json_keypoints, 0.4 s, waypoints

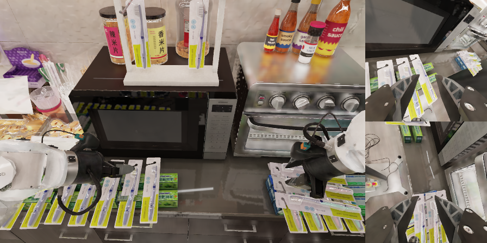R 440 -298 197, 33 27 -90, 94 -21 28, 34. L 441 136 183, 52 -54 -66, -35 -84 41, 35. Camera 82 -42 696, 74 5 -68, 6 -100 0
{"right": {"points": [400.1, -329.9, 305.8, 414.5, -291.8, 189.7, 465.4, -303.5, 204.9]}, "left": {"points": [378.3, 200.1, 262.7, 431.7, 112.6, 194.6, 450.9, 158.8, 172.2]}}

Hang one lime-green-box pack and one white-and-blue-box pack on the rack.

{"right": {"points": [408.3, -417.8, 275.6, 398.3, -387.8, 156.8, 450.7, -398.3, 161.9]}, "left": {"points": [394.7, 109.8, 259.9, 433.7, 63.4, 152.8, 438.5, 117.0, 145.1]}}
